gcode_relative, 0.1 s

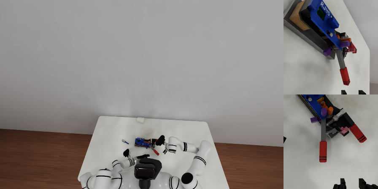R 273 -192 180, 16 -4 -99, 73 -67 14, 30. L 222 -16 139, 31 -73 -61, 18 -58 79, 30. Camera -51 22 1338, 66 3 -75, 4 -100 0

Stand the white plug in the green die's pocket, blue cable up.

T1 G91 G1 X0.6 Y1.2 Z-0.8 A0.0 B0.0 C0.0 S30.2
T2 G91 G1 X6.5 Y8.3 Z1.6 A3.1 B1.9 C2.4 S30.2
